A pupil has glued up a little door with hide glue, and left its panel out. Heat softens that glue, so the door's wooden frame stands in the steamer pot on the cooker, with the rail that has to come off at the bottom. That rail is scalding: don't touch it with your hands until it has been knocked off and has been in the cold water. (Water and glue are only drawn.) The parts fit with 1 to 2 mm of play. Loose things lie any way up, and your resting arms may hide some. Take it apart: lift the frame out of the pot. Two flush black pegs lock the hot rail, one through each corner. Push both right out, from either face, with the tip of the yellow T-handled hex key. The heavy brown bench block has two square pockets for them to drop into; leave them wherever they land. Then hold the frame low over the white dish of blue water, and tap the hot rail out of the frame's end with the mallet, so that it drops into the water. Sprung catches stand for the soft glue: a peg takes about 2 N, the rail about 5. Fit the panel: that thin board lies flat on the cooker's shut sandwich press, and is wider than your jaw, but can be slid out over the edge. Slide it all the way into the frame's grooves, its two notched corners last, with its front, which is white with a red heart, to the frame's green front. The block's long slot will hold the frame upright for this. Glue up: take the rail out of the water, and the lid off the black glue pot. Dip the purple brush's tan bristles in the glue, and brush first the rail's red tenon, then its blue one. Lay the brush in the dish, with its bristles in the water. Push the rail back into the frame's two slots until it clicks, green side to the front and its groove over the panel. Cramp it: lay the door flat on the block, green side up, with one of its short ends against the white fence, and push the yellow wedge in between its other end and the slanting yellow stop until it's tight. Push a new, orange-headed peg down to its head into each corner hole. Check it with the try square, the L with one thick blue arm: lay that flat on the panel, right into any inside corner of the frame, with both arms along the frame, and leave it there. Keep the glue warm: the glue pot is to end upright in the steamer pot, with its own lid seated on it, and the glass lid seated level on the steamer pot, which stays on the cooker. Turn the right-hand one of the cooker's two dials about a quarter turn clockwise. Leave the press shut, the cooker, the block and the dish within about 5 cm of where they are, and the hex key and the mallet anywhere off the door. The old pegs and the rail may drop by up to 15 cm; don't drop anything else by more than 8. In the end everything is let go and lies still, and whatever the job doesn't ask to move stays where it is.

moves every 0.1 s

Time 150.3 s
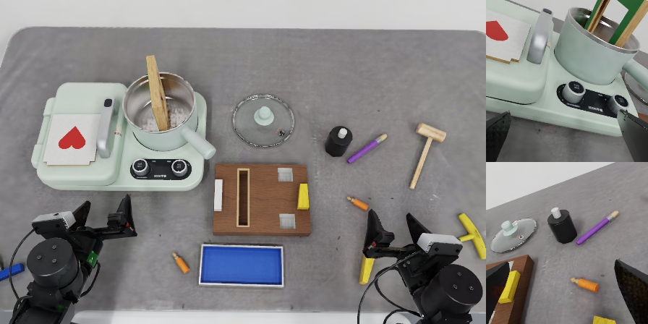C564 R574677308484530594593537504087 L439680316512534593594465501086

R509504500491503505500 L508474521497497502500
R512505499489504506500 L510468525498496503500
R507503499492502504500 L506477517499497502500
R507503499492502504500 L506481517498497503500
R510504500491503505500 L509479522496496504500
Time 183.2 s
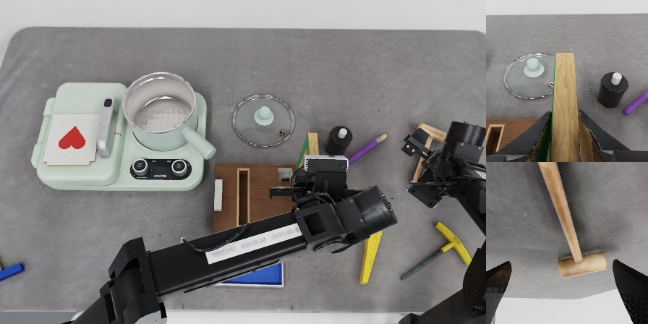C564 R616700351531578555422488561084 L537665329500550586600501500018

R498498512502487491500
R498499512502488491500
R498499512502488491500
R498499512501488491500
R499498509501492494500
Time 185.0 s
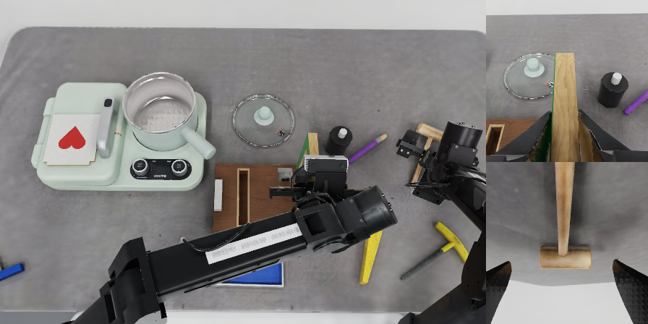C564 R616701356531572562410501544077 L537665329500550586600501500018

R506513514499500500460
R505513512499500500468
R505511509499500500487
R506510510500500500495
R506511508
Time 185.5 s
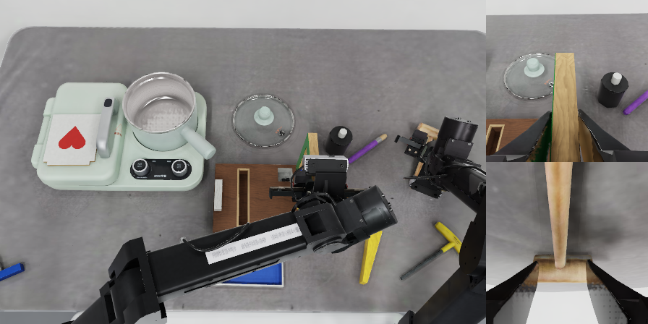C564 R618706361531573561410501544039 L537665329500550586600501500018

R504508506
R504506505
R504506505
R504507504
R504507505
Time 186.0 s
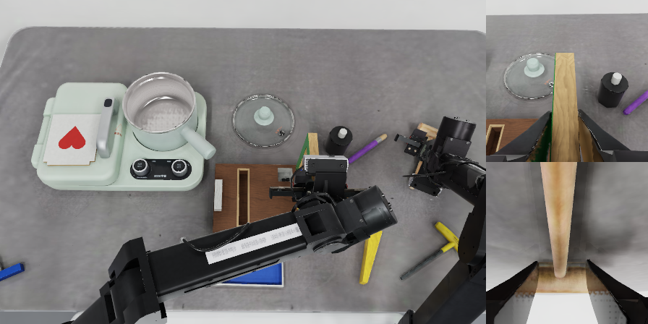C564 R620709364531573561410501544038 L537665329500550586600501500018

R504507505
R503506503
R502504501
R501502500
R501502500
R501502500
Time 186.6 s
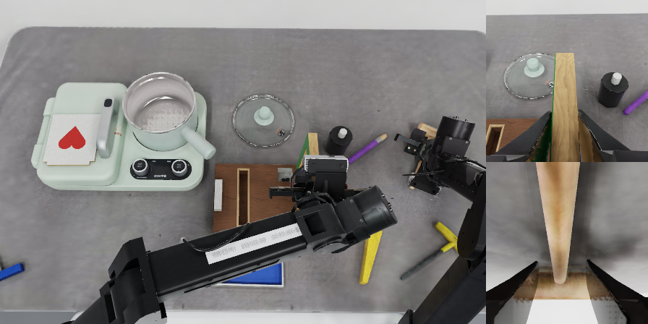C564 R620710365531573561410501544038 L537665329500550586600501500018

R501502500
hold
hold
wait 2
R500500500499500500462
R500500500499500500462
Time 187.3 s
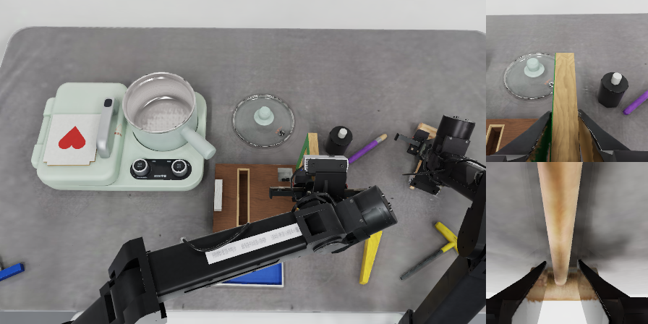C564 R620710365531573561410501544017 L537665329500550586600501500018

R500500499499500500476
R500501499499500500491
R500501499499500500491
R500501499500500500491
R498488498500501501491 L495495493500508500490
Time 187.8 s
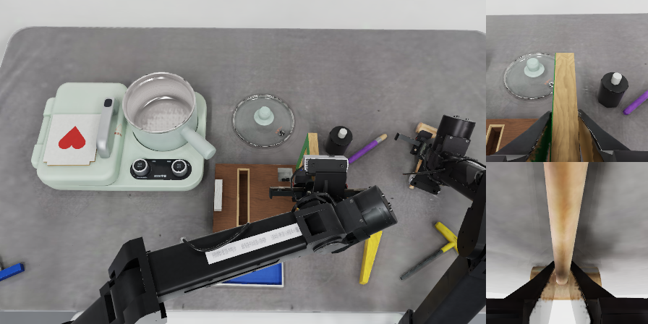C564 R620710365531573561410501544010 L536666328500551586600502499018

R497474498500501502491 L489490486500517501490
R492469497501503506491 L490483483501522499490
R488470497502505509491 L493481483501523498490
R481481492501508514491 L493487483501523499490
R477485489501510517491 L492489482501524499490
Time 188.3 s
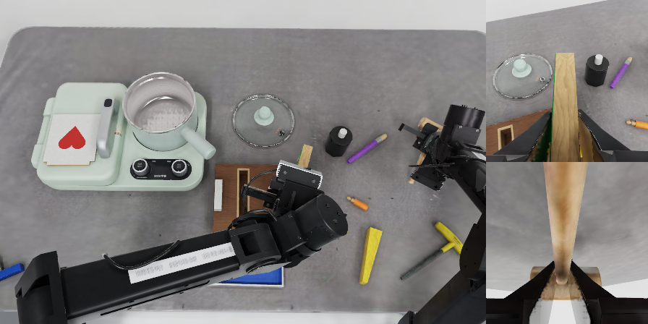C564 R615699362526577558414491550010 L529661320527552581594503467018

R475487489501512519491 L492489482501524499490
R475488489501513520491 L492489481501524499490
R474488488500514520491 L492492481501524499490
R474487489499514519491 L492494480501524499490
R473487489498514518491 L492497479501524498490
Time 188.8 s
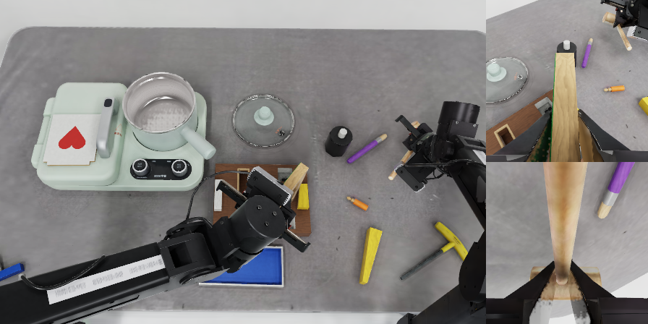C564 R603695356514584552431470566010 L522660311553553566577503436018

R474488488498515518491 L492498479501524498490
R474489488497516518491 L492500479501525498490
R474489488497516518491 L492501478501525498490
R473489488496516517491 L492504477501525498490
R473489488495516517491 L492505476501525498490
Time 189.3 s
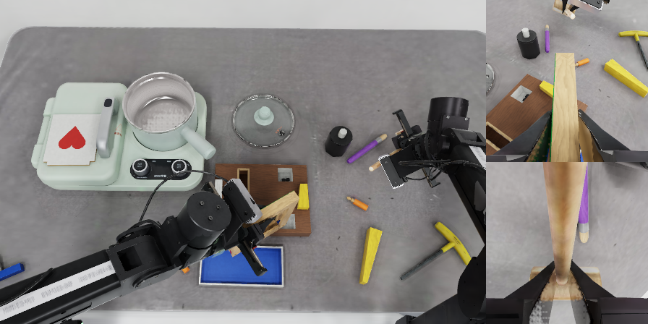C564 R591691350503590544458462582010 L515664302572554543550502413018

R473489488495517516491 L492507476501525498490
R473490487494518516491 L491508476501526498490
R472490487493518515491 L490510475502526498490
R473491487493518515491 L490512474501526497490
R473491487493518514491 L489514474501526498490
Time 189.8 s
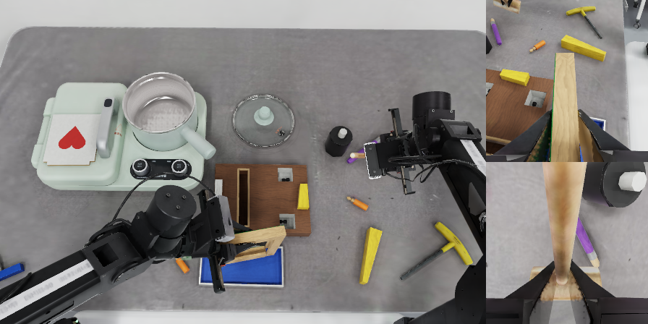C564 R579688343494594533489467594010 L509672292583554515517502401018

R473491487492518513491 L488514474501526498490
R472492487491518512491 L494505481501518497490
R472493487491519512491 L500498488501510497490
R473494486490520511491 L503495494500505497490
R473495486490520510491 L503495496500504497490
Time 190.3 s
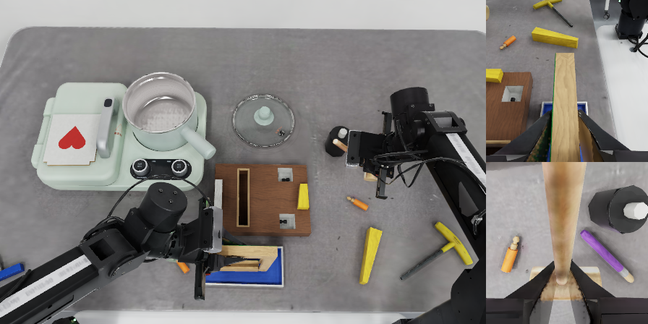C564 R567685337487597521520481596010 L506675287584555501500502400018

R473495487489519509491 L502495495499503497490
R472496487489519509491 L502494496499503497490
R473496487489520508491 L502495497500502498490
R473497486488520507491 L502497498
R473497487488520505491 L501497499
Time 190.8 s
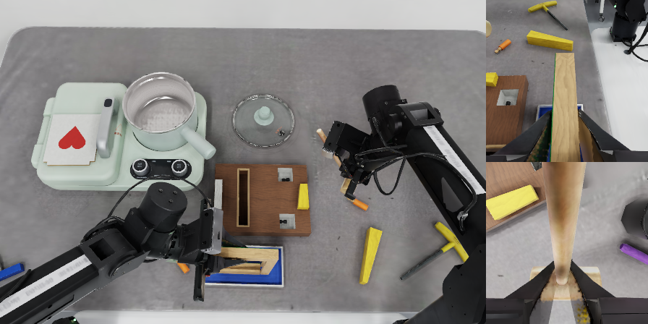C564 R555685332483598508547502588010 L506674286585553499498502400018

R473498486488520504491 L501498500
R473498486488520504491
R474499486488521503491
R474499487488521502491
R474500487488520501491
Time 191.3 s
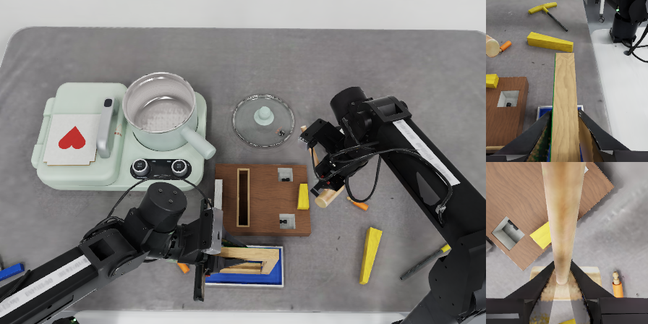C564 R543685326481598494570518569010 L507674286585553499498502400018

R474500487488520500491
R474500486487520499491
R474500486487520498491
R475501486488520498491
R475502486488520496491
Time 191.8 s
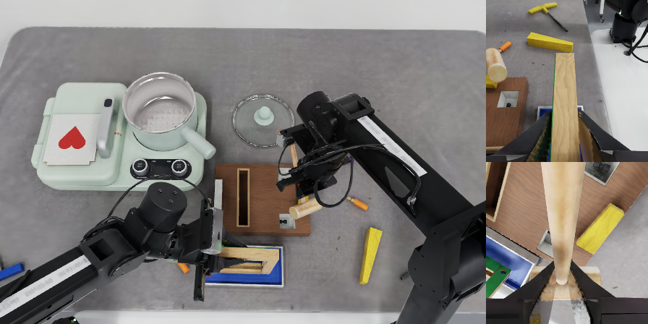C564 R531687320481596481587526541010 L507674286585553499498502400018

R475502487488520495491
R475502486488520494491
R476502486488520494491
R476503486489520493491
R477503486489519492491
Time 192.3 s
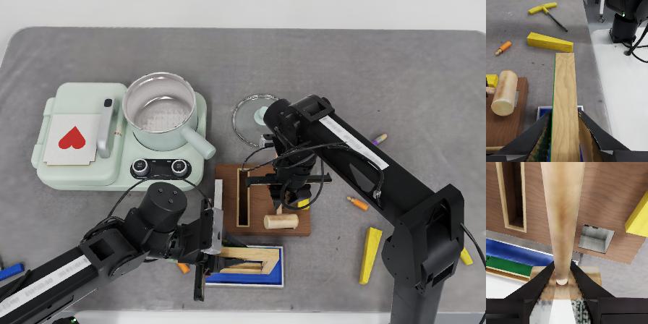C564 R520689315484593468597521510010 L507674286585553499498502400018

R477503486489519491491
R477503486489519490491
R478503484490518490491
R479503483491517490491
R483503480493513492491
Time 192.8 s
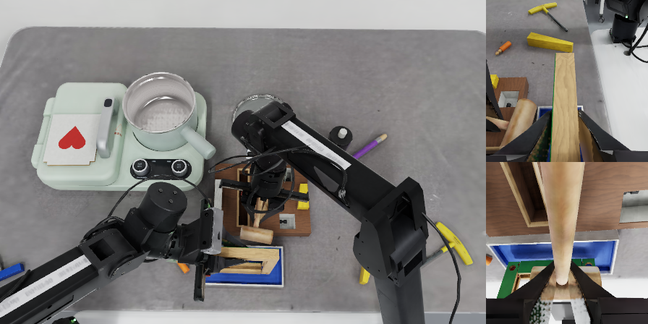C564 R510692308488590458598506483010 L507674286585553499498502400018

R487503478495509494491
R491503482497506496491
R493501485499504498491
R495499488
R496499489
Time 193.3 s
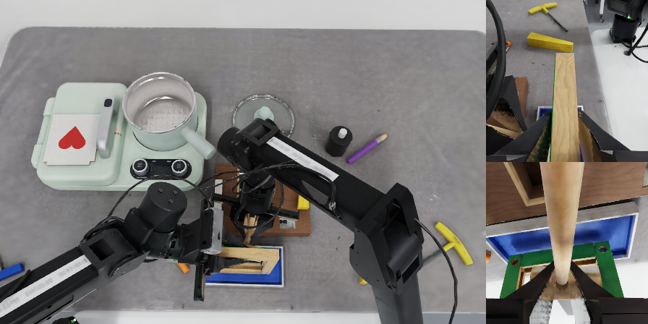C564 R506694300489589456597500477010 L507674286585553499498502400018

R497499491
R498499492
R498499492
R497499492
R497499492
